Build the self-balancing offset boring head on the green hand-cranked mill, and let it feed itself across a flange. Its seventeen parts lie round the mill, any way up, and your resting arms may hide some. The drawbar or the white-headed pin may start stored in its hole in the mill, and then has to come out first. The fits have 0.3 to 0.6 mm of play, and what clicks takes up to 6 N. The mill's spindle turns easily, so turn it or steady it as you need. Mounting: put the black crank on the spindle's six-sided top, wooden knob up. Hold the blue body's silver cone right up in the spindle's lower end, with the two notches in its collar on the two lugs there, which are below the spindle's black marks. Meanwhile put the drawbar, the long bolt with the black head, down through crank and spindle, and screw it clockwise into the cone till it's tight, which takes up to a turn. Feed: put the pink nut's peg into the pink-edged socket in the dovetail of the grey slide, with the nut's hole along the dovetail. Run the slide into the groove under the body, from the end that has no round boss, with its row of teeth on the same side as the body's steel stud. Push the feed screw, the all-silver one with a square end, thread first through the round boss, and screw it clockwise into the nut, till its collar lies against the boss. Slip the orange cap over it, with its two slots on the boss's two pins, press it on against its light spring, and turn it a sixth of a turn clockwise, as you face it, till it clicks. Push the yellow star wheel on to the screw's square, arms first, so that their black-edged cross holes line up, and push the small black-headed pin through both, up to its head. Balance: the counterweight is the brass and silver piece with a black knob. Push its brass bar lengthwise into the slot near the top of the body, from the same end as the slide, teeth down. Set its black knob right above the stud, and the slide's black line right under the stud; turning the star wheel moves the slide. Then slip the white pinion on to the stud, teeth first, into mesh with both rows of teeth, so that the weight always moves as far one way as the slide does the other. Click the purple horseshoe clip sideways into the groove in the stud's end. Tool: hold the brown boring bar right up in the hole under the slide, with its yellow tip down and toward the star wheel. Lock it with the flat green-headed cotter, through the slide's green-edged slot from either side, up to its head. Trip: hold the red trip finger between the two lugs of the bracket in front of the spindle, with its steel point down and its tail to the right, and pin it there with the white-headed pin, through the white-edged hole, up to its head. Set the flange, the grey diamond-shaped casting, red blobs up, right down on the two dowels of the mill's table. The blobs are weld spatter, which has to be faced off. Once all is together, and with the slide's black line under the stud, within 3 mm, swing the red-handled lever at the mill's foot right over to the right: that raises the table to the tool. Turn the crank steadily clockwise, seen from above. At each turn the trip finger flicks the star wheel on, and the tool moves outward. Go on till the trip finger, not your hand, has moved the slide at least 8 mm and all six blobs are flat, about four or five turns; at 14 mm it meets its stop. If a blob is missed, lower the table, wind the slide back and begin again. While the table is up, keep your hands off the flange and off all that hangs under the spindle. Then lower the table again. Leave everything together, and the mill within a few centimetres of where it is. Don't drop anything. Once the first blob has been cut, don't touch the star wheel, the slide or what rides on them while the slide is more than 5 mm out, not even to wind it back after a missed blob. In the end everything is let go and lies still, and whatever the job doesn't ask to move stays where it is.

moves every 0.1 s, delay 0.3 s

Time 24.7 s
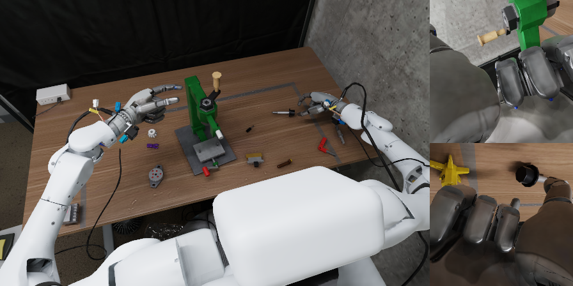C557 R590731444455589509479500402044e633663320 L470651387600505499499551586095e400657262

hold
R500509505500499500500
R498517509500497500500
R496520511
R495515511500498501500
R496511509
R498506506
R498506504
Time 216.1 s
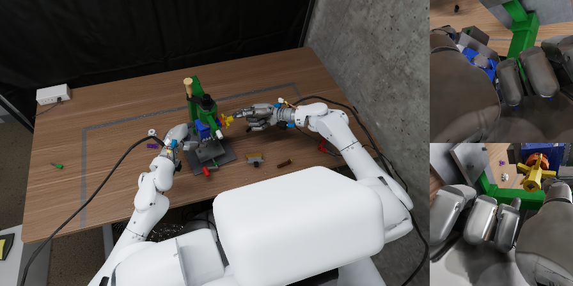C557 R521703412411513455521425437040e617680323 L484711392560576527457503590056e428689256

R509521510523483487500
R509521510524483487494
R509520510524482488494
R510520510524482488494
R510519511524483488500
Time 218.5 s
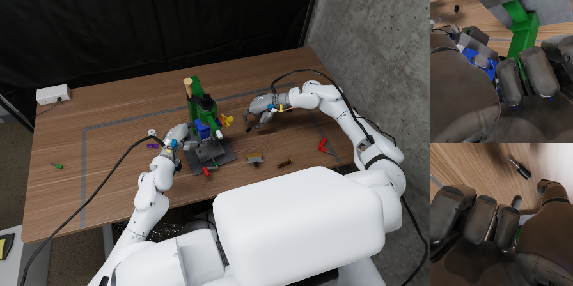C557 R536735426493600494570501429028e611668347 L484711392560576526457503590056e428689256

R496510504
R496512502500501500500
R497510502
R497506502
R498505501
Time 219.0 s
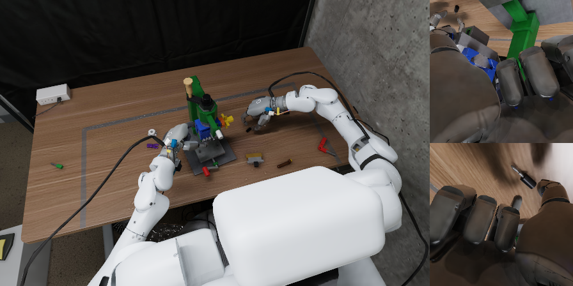C557 R534741427494600495569500428028e608669348 L484711392560576526457503590056e428689256

R498506500
R499508499
R499508499
R499505499
R498501500
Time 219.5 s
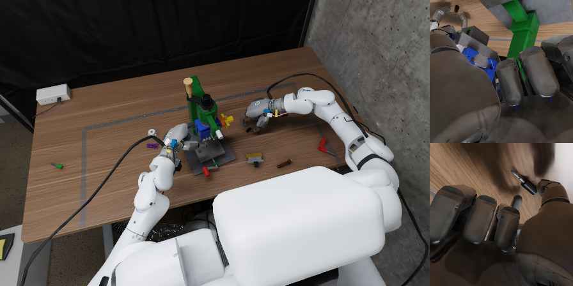C557 R534745428494600495569500427028e607670348 L484711392560576526457503590056e428689256

hold
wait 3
R500503499
R500506499
R499508499499501500500
R499508499
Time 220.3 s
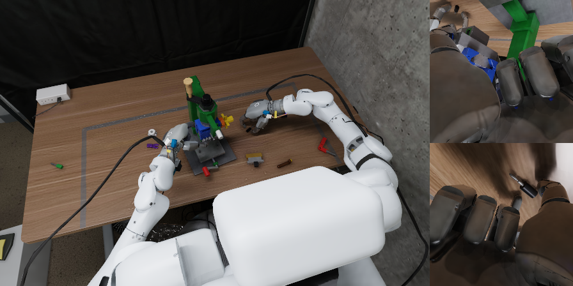C557 R534746428494600495569501427028e606670349 L484711392560576526457503590056e428689256

R500500500500500500500
R500500500
R500500499
hold
hold
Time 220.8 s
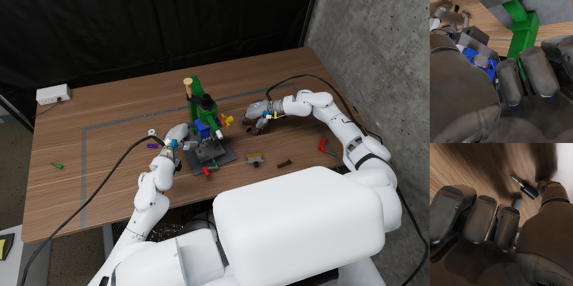C557 R533747428493600494568501427028e605670349 L484711392560576526457503590056e428689256

hold
R501501500500500500473
R501502500500500500473
hold
hold
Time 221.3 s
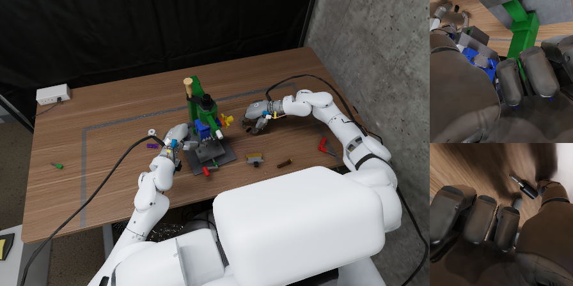C557 R533747428493600494568501427008e606670349 L484711392560576526457503590056e428689256

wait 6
R500489500 L500501500
R500477500 L500502500
R494461501494505505496
R488453501487510510496
R486459501482514512496
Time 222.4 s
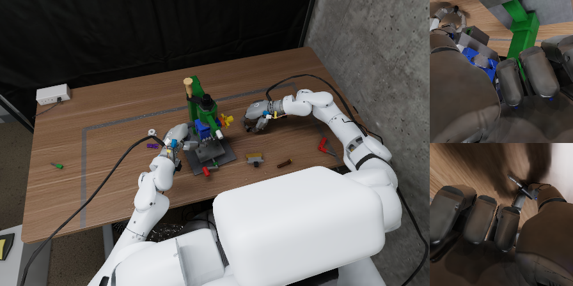C557 R533742427492599492567499426008e606670348 L484711392560576527457503590056e428689256

R484466500479516513496
R482470498478517513496
R481470497478517514496
R481469496478516514496
R481469496477516514496
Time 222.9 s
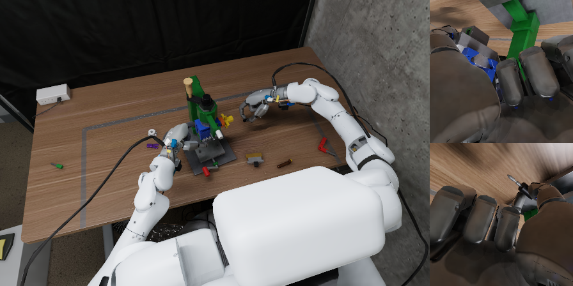C557 R526724427466587464547482414008e607671346 L485711392560575527457503590056e428689256

R481468496477516514496
R481468496478517514496
R482468495478517514496
R482468495478516514496
R482468495478516515496
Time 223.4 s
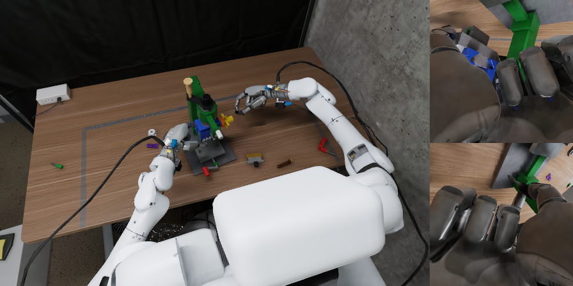C557 R518711426438559449530458414008e608676342 L485711392560575527457503590056e428689256

R481466496477517515496
R482467495477517514496
R482465495478517514496
R487472492482514512496
R491480488485511511496
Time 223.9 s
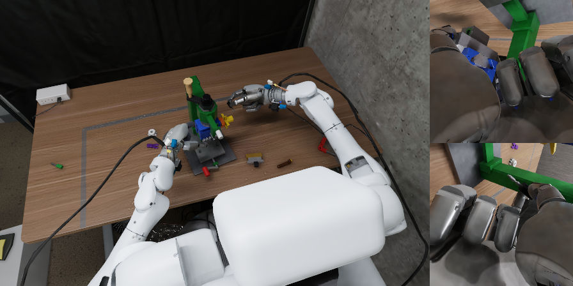C557 R509697424413520456519430431008e605683334 L485711392560575527457503590056e428689256

R500495486492507507496
R506505483498502503496
R506506489
R503501495
R501497500
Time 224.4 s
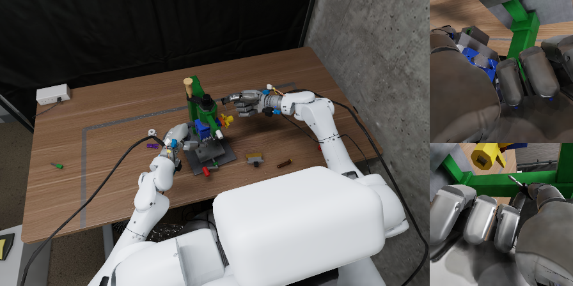C557 R506692418405499468520419444008e599690327 L485711392560575527457503590056e428689256

R501496500
R500496500
R500497500
R500497500
R500497500
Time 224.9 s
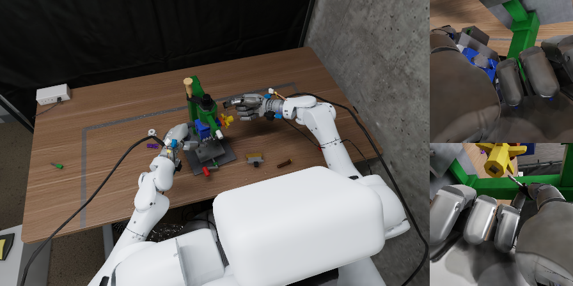C557 R506693418405499468520419444008e600691325 L485711392560575527457503590056e428689256

R500497500
R500497500
R500497500
R501498500
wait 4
R500501498
R500504496501499500496
R500504496
R500505496
R501506496
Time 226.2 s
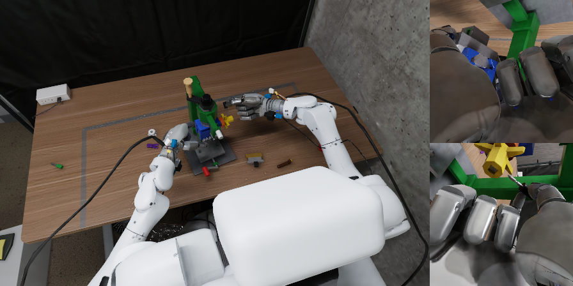C557 R506692417405499468520420443008e601691324 L485711392560575527457503590056e428689256

R502506495
R503506494
R502504496
R502504496
R502505495
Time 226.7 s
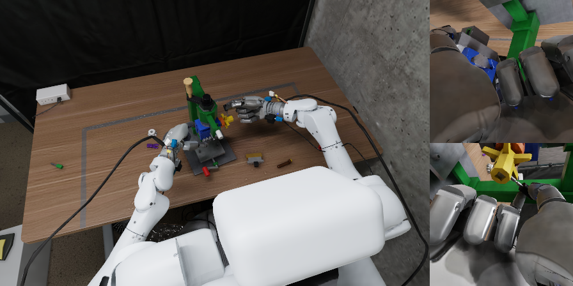C557 R507694415405499467520420443008e602691322 L485711392560575527457503590056e428689256

R502504495
R502504495
R502505494
R501505495
R501505496
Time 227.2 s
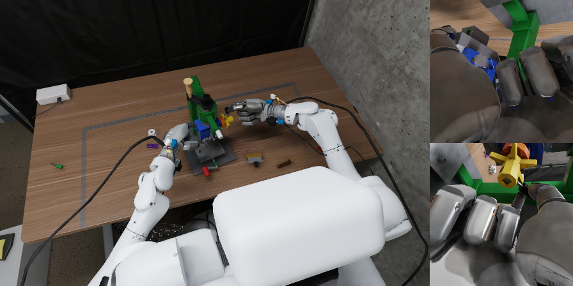C557 R508696414405499468520420443008e603692320 L485711392560575527457503590056e428689256

R501504496
R501505495
R500506496
R500506497498500500496
R500507496
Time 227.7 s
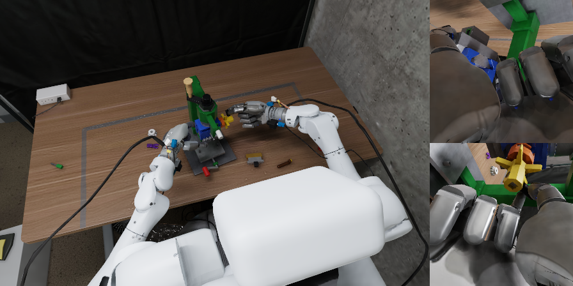C557 R509697412405499468520420443008e603692318 L485711392560575527457503590056e428689256

R499506497
R499506497
R499506497
R499506497
R499506497
R499506497
R499506497
R499506497
R500503498
R500499500500500500496
R500500500500500500522
R500501500500500500522
R500501499500500500515
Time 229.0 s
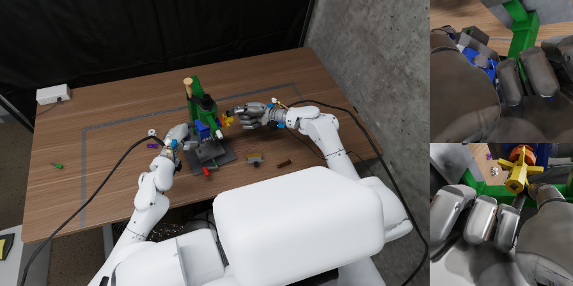C557 R509698411405498468521420444008e603692317 L485711392560575527457503590056e428689256

hold
hold
hold
hold
hold
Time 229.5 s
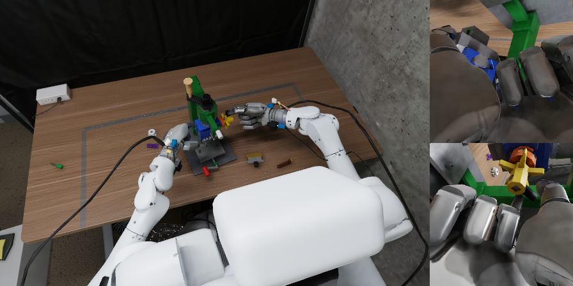C557 R509698411405498468521420444025e603692317 L485711392560575527457503590056e428689256

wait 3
L500500500500501501531
L500500500500501501531
L500500500500500500524
L502496500
L503496500
L503496500
L503495500
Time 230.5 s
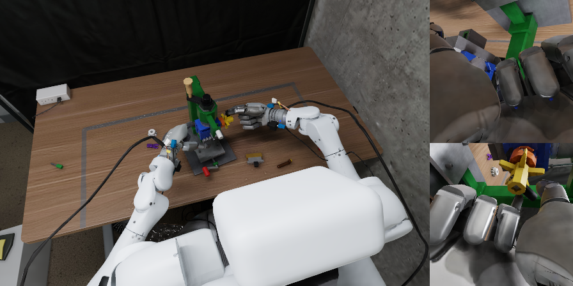C557 R509698411405498468521420444025e603692317 L484712392559576526456503590080e428689255

L493495495
L483495491
L475495489
L475495489
L479495491
L484496493
L489496495
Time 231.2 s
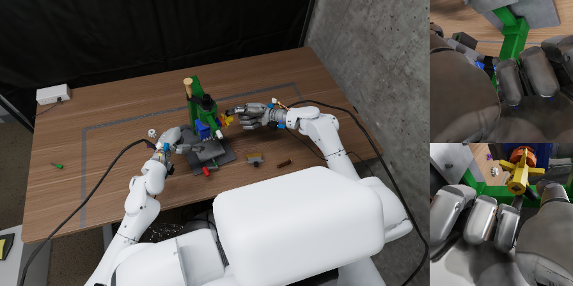C557 R509698411405498468521420444025e603692317 L476712388560576526457504590080e425686251

L491497496
L493496496
L493497497
L494496497
L494496497
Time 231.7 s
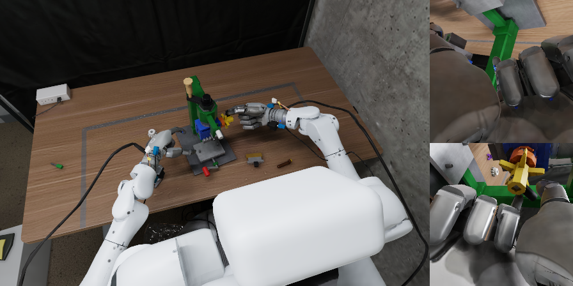C557 R509698411405498468521420444025e603692317 L470712385560576526456503590080e423683246

L495496497
L496497498
L499497499
L501496500
L502496500
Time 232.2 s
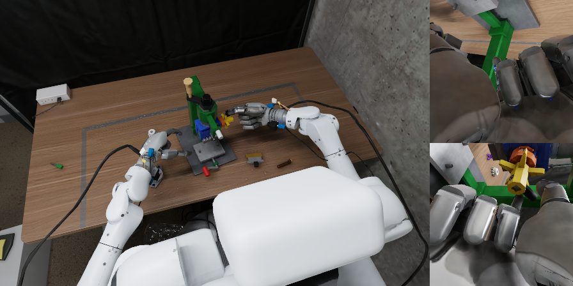C557 R509698411405498468521420444025e603692317 L466712384560576526456503590080e422681244

L502495500
L502495500
L503495501
L503496501
L503496500
R510500505 L503496500
R520500510 L503495500
R533505512503498495500 L503495501
R538508509507496491500 L503496501
R535513499512492484500 L503496500
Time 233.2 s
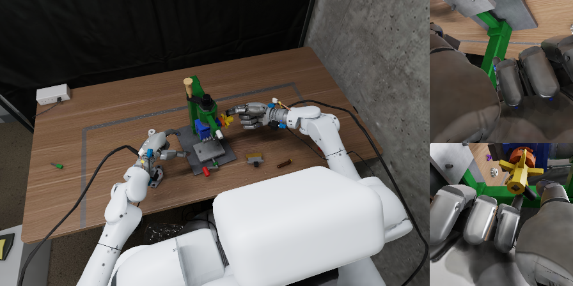C557 R512698412406498467521420444025e606690317 L466712384559576526456503590080e422681244

R530518488516488479500 L503495500
R526520481517485477500 L503495501
R524521479517485477500 L503495501
R524521479516486477500 L503495501
R524521478516485477500 L503495501
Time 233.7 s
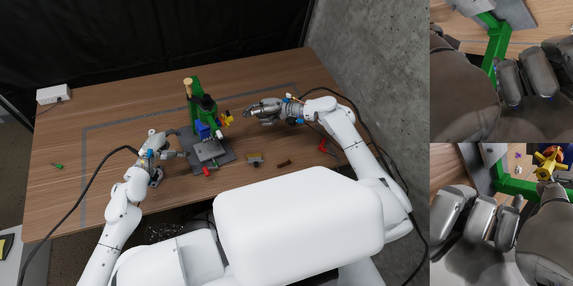C557 R528704410416532456511430429025e619680319 L466712384559576526456503590080e422681244

R524520478516485477500 L503495501
R524520478516485478500 L503496500
R524520478517485478505 L502497500
R524520477517486478505 L501499500
R524520476516486478500
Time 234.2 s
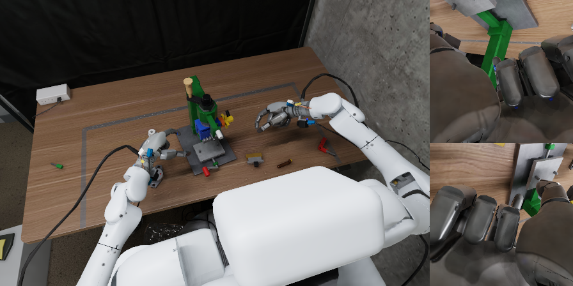C557 R540713402449574456507452413025e632667317 L466711384560576526456503590080e422681244

R524521475515485478500
R523521475515485478500
R523521475516485478500e509487481
R522521473515485478500e507492479
R521522471514486479500
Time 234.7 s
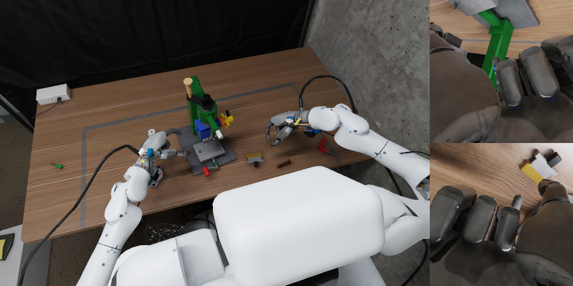C557 R553722394493597476515478404029e640654311 L466711384560576526457503590080e422681244

R521522472514486479500
R521523472514486479500
R517521474510489483500e503498483
R512519475505492488500e501505482
R506512485502497495500
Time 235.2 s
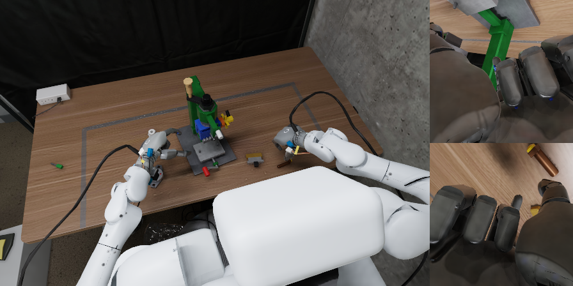C557 R565730386534593512535499406029e643649303 L466711384560576527457503590080e422681244

R501506493
R499502498
hold
hold
hold
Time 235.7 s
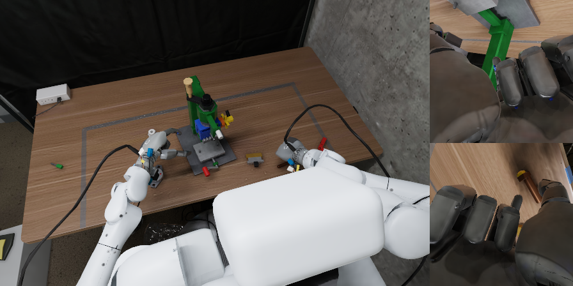C557 R568735380543589519540500409029e644649299 L466711384560576527457503590080e422681244

R502507506500500499500
R504514512500501499500
R507517514500502498500
R506516512501502498500e494520499
R504513510e494521494
R502509504
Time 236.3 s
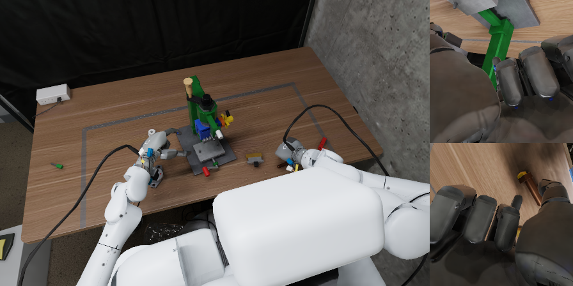C557 R569739383544588518539499408029e643651300 L466711384560576527457503590080e422681244

R503506504
R504507503
R505508502
R503505502e498508495
R503505501e497508495
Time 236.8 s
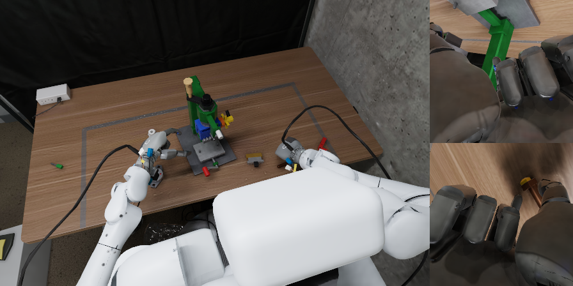C557 R571743385545587519539500408029e641656300 L466711384560576527457503590080e422681244

R504506502
R505507503
R504506501
R502503500
hold
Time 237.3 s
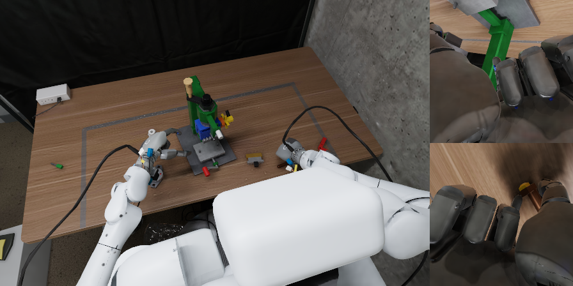C557 R572745386545587519539500408029e641658299 L466711384560576527457503590080e422681244

hold
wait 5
R501500500500501500470
R500500500500501500470
R500500500500501500493
R499500500500500500493
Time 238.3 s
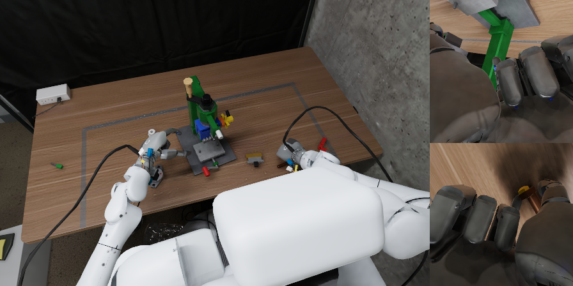C557 R573746386545587518538500408010e641658298 L466711384560576527457503590080e422681244

R499500500500500500493
hold
hold
hold
hold
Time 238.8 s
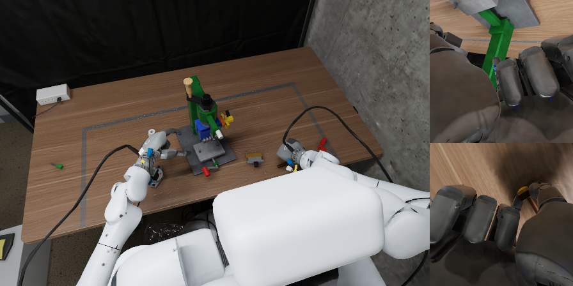C557 R573746386545587518538500407010e641658298 L466711384560576527457503590081e422681244

R500487500
R500474500
R482463504497500510493
R465461505493500520493
R454464511492500526493
R450470514492501529493
R450478516491502531493
